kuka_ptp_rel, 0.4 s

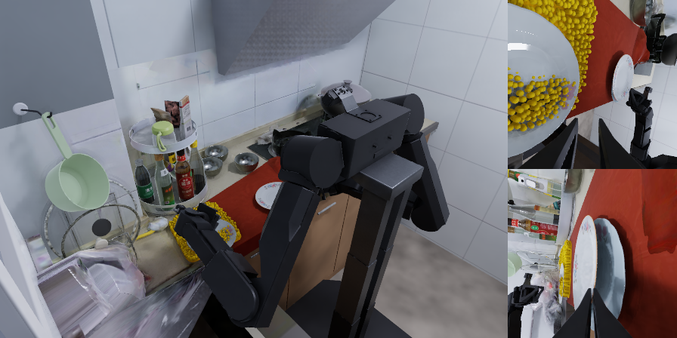R joints 27 10 10 -116 -72 -6 34, 263 -76 45, 68 66 -32, -5 -39 -92, 2. L joints -19 -45 15 109 102 13 -74, 281 315 110, 27 -77 -58, 12 -57 81, 21. Camera -441 762 890, 63 -53 -56, -64 -76 0

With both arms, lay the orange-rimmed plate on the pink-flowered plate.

R: PTP_REL {A1 -0.01, A2 -0.05, A3 0.03, A4 -0.23, A5 0.03, A6 0.00, A7 -0.04}
R: GRIP(0.0)
L: PTP_REL {A1 -0.23, A2 -7.33, A3 -2.08, A4 -9.58, A5 2.00, A6 -8.39, A7 -0.18}
L: GRIP(21.4)
